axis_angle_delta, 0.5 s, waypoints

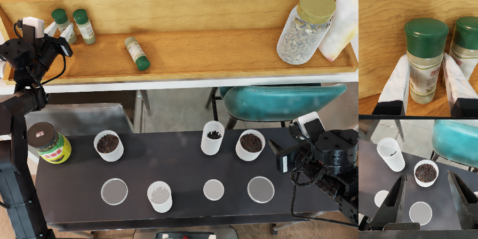R 278 -213 136, 75 32 -58, 39 -92 0, 52. L 609 354 150, 96 -29 1, -29 -96 0, 36. Camera 6 15 776, 45 1 -89, 2 -100 -1

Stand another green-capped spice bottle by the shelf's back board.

right position: 0.0 0.0 0.0; rotation: -0.13 0.93 -0.34 0.1; gripper: 5.2
left position: 0.0 0.1 -0.5; rotation: -0.05 0.37 -0.93 0.4; gripper: 5.3
